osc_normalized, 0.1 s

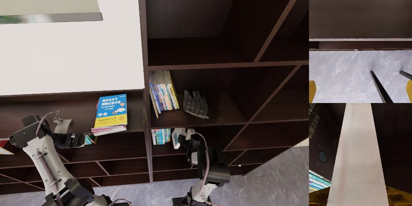R 392 -250 158, 87 11 -48, -3 -96 -27, 31. L 271 385 411, 43 -2 -90, 0 -100 2, 94. Camera -65 -19 993, 70 -4 -71, -7 -100 -1

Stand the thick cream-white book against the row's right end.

[0.007, 0.054, 0.002, -0.051, 0.002, 0.004, 1.00, 0.000, 0.000, 0.000, 0.000, 0.000, 0.000, -1.00]
